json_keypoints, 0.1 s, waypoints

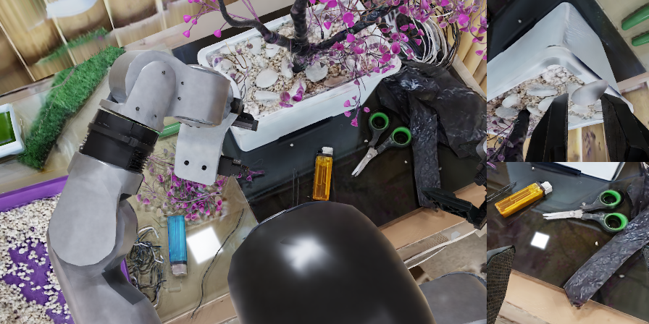R 165 -274 105, 75 34 -57, 39 -92 -3, 82. L 329 -32 157, 36 -29 -89, 62 79 0, 20. Camera -8 82 761, 39 -16 -90, -39 -92 0
{"right": {"points": [75.2, -314.3, 173.7, 145.1, -226.6, 107.0, 185.2, -320.6, 103.9]}, "left": {"points": [285.6, 2.6, 264.0, 341.2, -16.2, 157.4, 316.4, -47.7, 157.5]}}

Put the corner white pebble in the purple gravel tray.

{"left": {"points": [264.6, 42.6, 267.3, 315.0, 20.1, 159.9, 299.3, -1.5, 160.4]}}
